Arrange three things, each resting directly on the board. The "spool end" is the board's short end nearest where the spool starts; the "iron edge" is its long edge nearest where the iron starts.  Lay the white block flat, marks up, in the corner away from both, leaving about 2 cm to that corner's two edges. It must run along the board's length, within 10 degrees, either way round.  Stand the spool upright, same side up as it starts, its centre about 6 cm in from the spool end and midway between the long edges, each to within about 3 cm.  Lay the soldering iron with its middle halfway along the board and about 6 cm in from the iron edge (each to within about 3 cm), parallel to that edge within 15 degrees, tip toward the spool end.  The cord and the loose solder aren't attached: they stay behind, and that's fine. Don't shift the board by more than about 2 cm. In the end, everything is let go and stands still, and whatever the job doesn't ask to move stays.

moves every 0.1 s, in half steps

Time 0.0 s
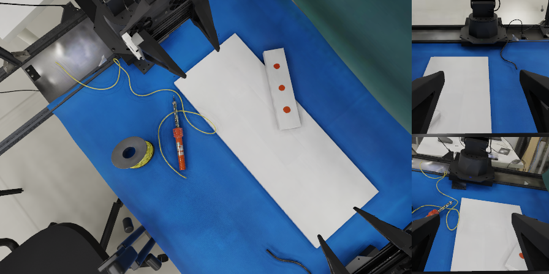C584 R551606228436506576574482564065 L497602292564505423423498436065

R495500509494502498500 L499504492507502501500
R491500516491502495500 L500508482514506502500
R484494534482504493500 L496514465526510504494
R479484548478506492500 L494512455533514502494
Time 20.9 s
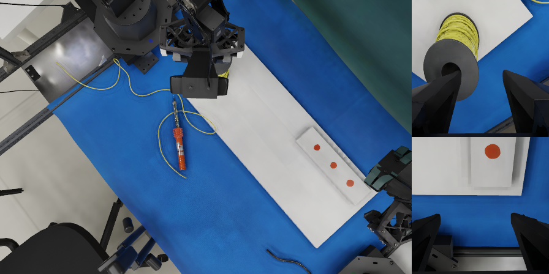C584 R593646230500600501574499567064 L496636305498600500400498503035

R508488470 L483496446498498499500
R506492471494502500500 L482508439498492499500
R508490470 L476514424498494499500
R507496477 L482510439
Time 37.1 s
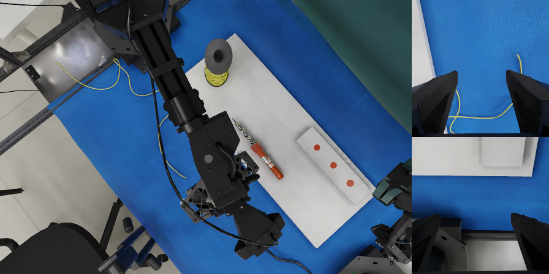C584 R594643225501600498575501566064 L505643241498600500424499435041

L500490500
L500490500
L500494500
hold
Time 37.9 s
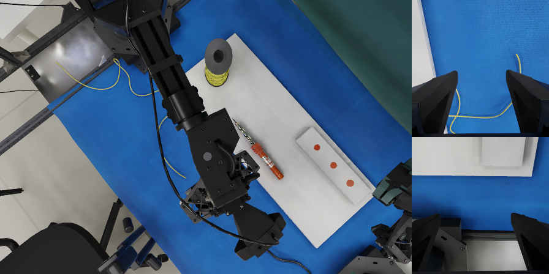C584 R594643225501600498575501566064 L505642241498600499424498435041

hold
hold
hold
hold
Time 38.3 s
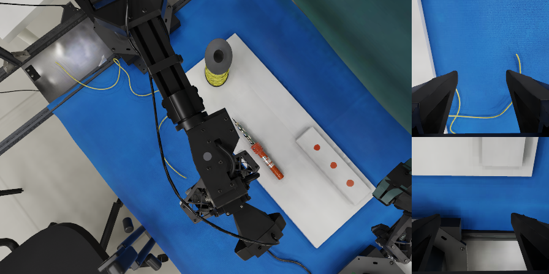C584 R594643225501600498575501566064 L505642241498600499424498435041

hold
hold
hold
hold
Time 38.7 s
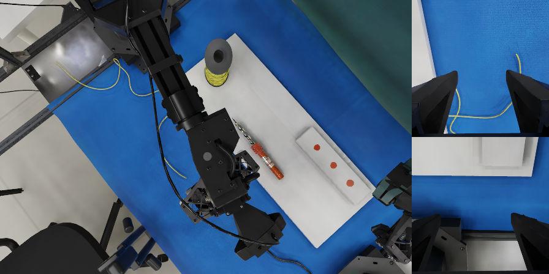C584 R594643225501600498575501566064 L505642241498600499424498435041

done
